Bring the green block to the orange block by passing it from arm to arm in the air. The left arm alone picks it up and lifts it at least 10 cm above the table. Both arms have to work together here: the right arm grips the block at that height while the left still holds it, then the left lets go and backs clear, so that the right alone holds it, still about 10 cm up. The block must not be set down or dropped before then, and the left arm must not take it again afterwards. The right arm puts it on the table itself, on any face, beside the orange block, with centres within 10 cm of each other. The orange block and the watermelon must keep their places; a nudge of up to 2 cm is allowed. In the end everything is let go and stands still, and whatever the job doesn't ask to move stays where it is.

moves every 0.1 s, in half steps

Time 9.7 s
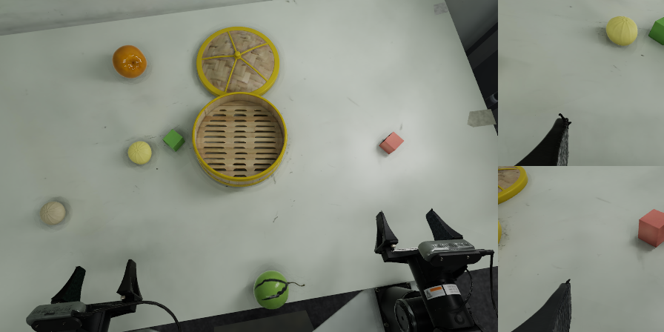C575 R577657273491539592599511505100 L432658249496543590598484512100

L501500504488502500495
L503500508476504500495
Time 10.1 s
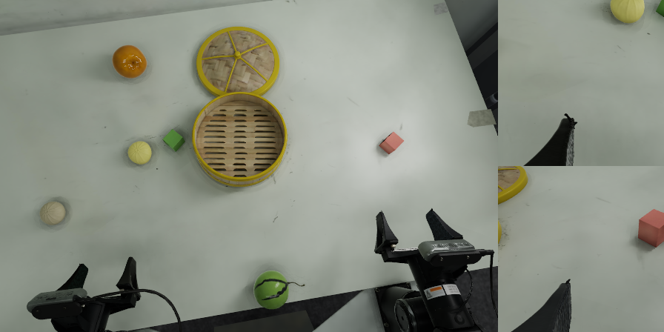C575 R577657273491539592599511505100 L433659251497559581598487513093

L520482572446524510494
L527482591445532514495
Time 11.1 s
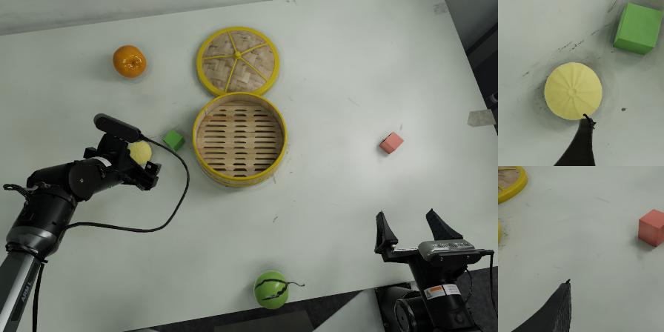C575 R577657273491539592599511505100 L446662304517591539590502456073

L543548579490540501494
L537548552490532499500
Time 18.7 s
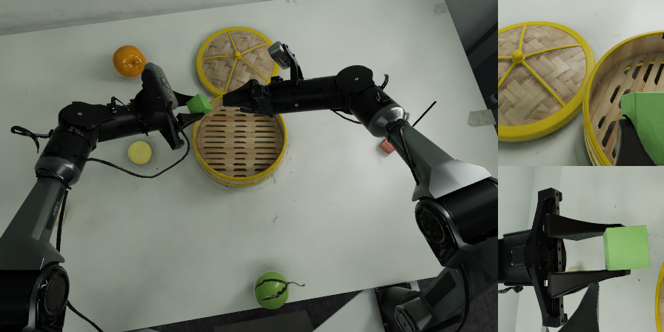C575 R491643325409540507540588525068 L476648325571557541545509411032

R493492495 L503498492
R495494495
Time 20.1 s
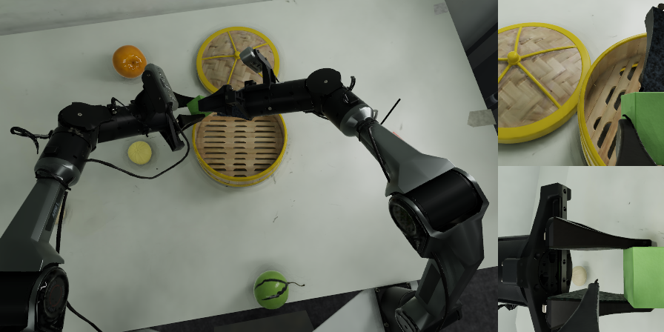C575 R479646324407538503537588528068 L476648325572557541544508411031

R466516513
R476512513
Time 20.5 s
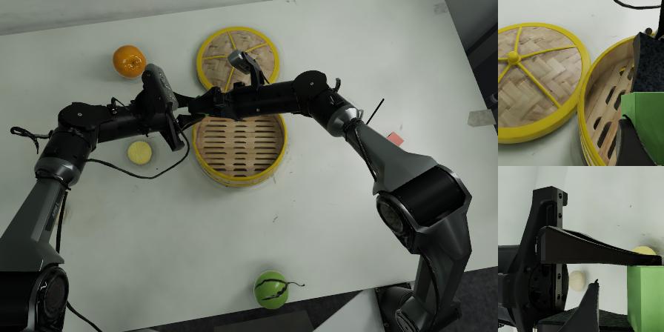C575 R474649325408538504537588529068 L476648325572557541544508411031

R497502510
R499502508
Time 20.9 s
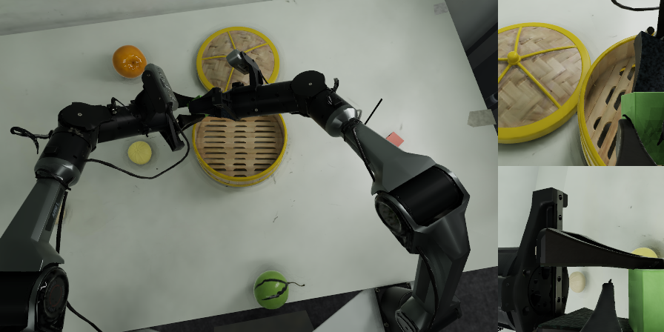C575 R473648325407538504537588529044 L476648325572557541544508411031

R503502508500504498460
R503504508500504498466
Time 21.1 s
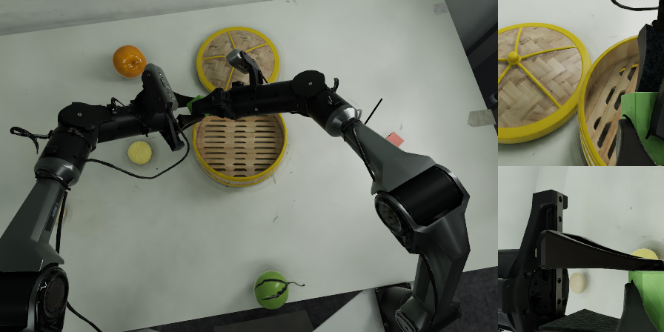C575 R473648325407538504537588529029 L476648325572557541544508411031

R503502507500504498472
R503502507500502498472
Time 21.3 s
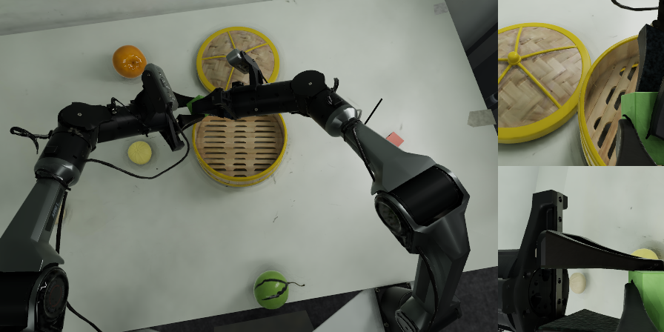C575 R473648325407538504537588528029 L476648325571557541544508411031

R501502504500502498472
R501502504
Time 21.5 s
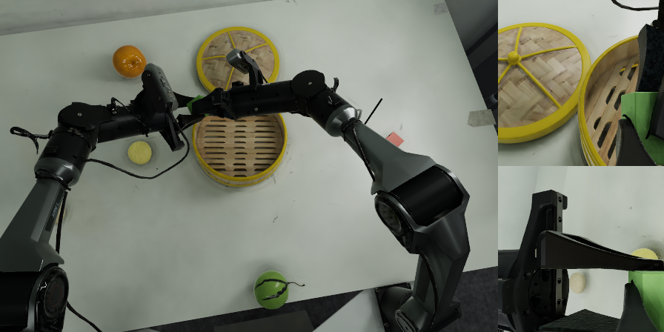C575 R473648325408538504537588528029 L476648325571557541544508411031

R502502502
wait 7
L500500500500500498533
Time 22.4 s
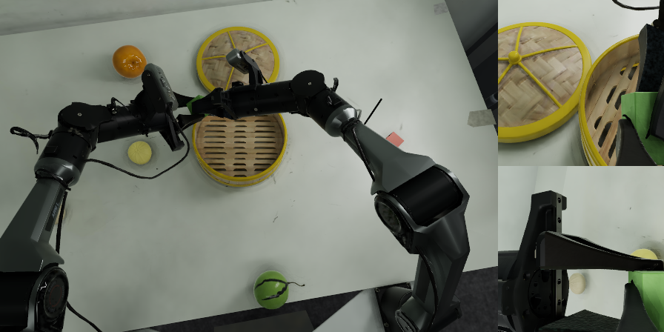C575 R473649325408538504538588528029 L476648325571557541544509411034

L498500500500500498533
L491494495500500500526
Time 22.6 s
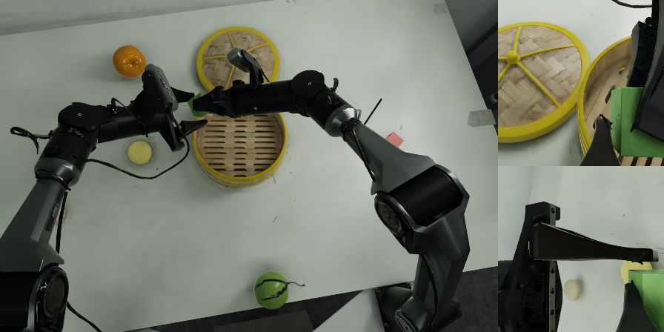C575 R473649327408539507540587528029 L476648325571557540544508411056

R499498492 L481486491500500500507
R497496490 L458470482
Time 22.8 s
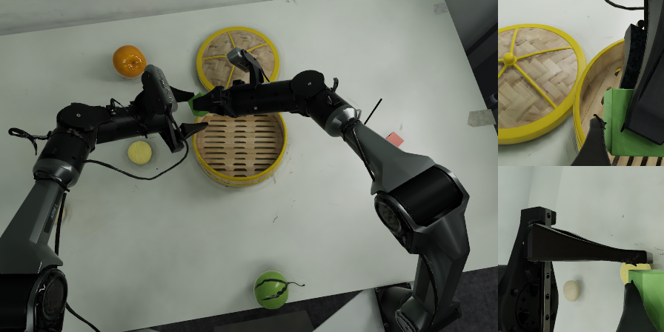C575 R473649327408539507540587528029 L475647323572557540543508410063

R497496490 L437458473
R497498492 L422450464502490500500
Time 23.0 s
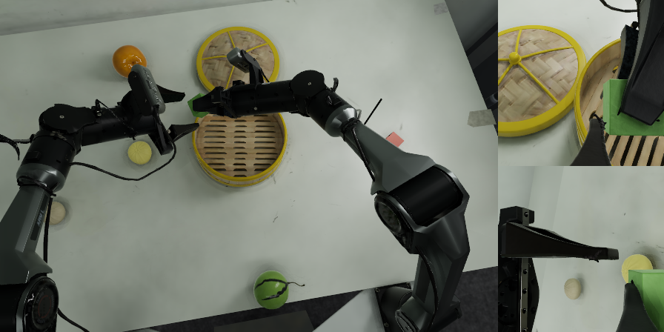C575 R473649326408539506539588528029 L471643321572556540543508410063

R499498494 L417448461500484500500
L426454465500480500500
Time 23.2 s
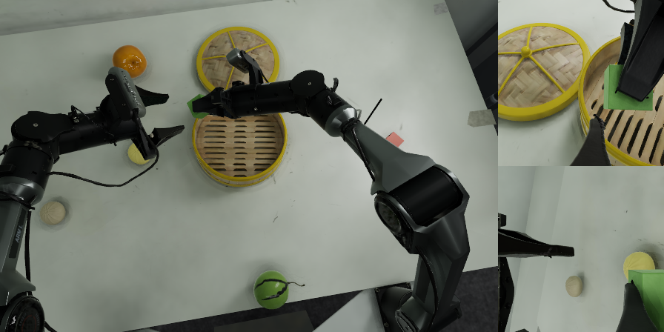C575 R473649326408539506539588528029 L464638318571556544547509412063

L436462470500482502500
L458480484498488502500
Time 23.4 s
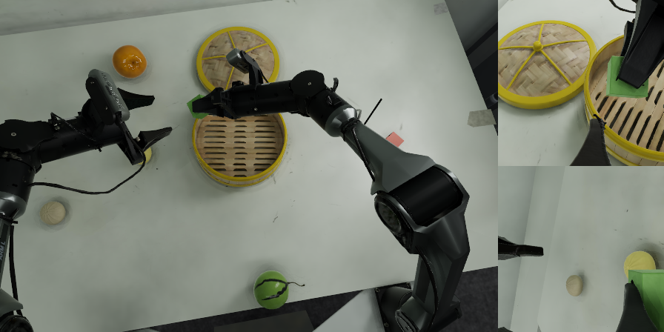C575 R473649326408539505539588528029 L460634315569555547551509415063

L477494493498492502500
L488502498
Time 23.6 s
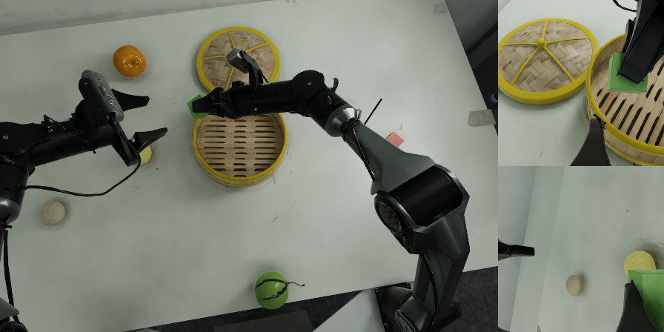C575 R473649326408539505539588528029 L459634315568556548552509415063

L490504501
L490502503
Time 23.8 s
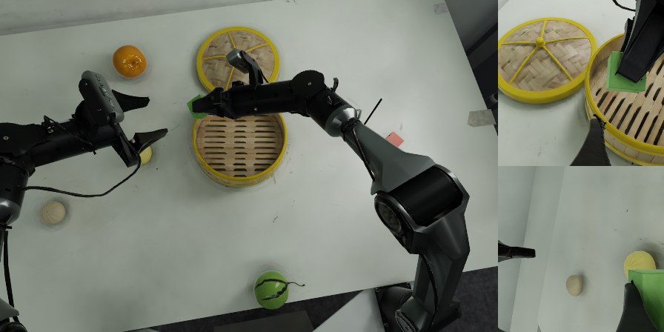C575 R473649326408539505539588528029 L459634314568556547552508415063

L490502503
L492502503
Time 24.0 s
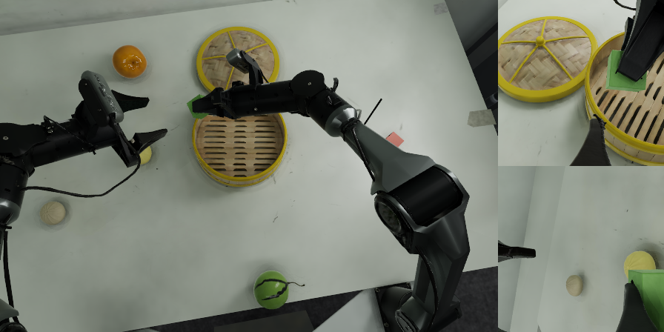C575 R473649326408539505539588528029 L459634314568556547552508415063

L493500503
L495500503
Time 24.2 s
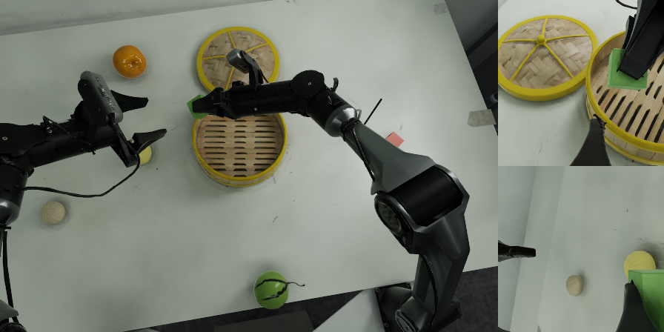C575 R473649326408539505539588528029 L458634314567556548553508415063

L495500503
hold
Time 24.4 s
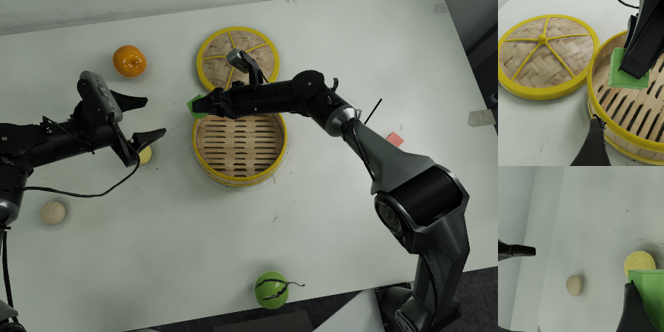C575 R473649326408539505539588528029 L458634315567556548553508416063

hold
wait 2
R531500498505500495490
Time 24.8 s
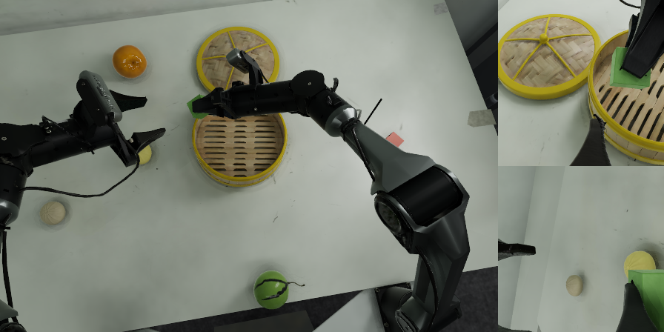C575 R473649326408539505539588528029 L458634315567556548553508416063

R559502495510502487490
R604500491517504478490
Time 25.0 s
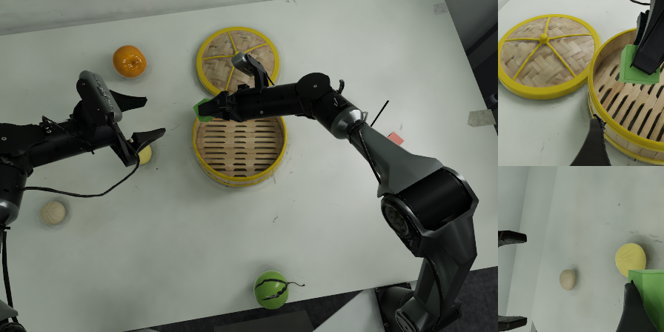C575 R478650324410542506542586530029 L458634315567556548553508416063

R639498492526504472490
R659500493531506468490
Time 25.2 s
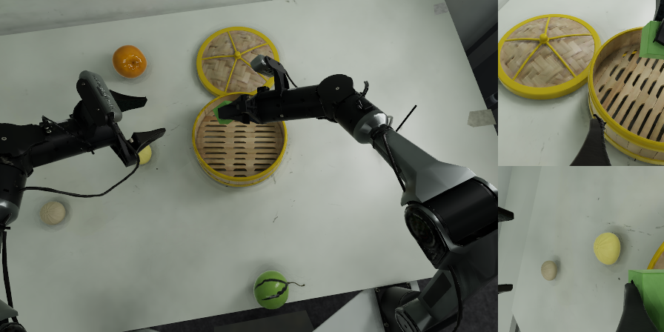C575 R490650322413549509548580535029 L458634315567556548553508416063

R667506494531506466490
R667510494532506464490
